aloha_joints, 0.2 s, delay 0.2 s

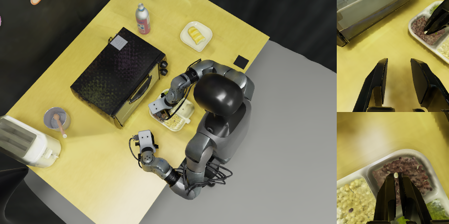R joints -72 -19 57 0 73 69 -18, 242 65 28, 20 43 -88, 90 -43 0, 5. L joints 11 39 24 -35 -16 40 -55, 219 184 70, 59 -57 -58, -69 -72 1, 30. Camera -13 325 1232, 18 -23 -96, -79 -62 0
[0.192, 0.673, 0.418, -0.609, -0.282, 0.701, -0.957, 0.37, -1.262, -0.326, 1.001, 0.004, 1.282, 1.196, -0.311, 0.06]

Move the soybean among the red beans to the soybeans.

[0.192, 0.673, 0.418, -0.609, -0.282, 0.701, -0.957, 0.37, -1.256, -0.336, 0.918, -0.073, 1.421, 1.285, -0.446, 0.00]
